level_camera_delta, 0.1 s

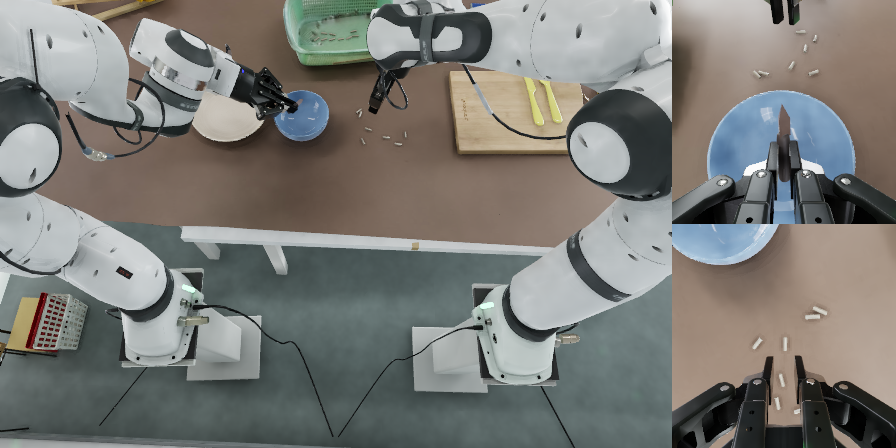R 91 839 628, -22 97 -12, 38 20 90, 21. L -105 835 622, 76 65 3, 4 0 -100, 11. Camera 923, 0 93 37, 100 0 0

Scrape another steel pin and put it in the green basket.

R498509494501500495499 L500500500500500500489
